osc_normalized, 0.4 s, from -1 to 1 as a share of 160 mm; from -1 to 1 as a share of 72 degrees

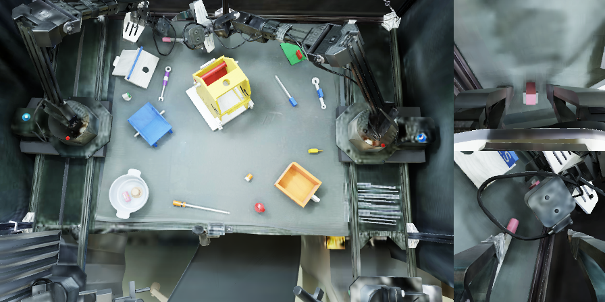R 319 151 99, 12 88 -46, 68 26 68, 62. L 356 328 13, 6 27 -96, -97 23 1, 39. Camera -267 -11 1064, 19 0 -98, 2 -100 1

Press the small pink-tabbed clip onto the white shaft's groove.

[0.004, 0.000, 0.000, 0.000, 0.000, 0.000, -1.00, 0.014, -0.008, 0.010, -0.006, -0.007, -0.001, -0.23]
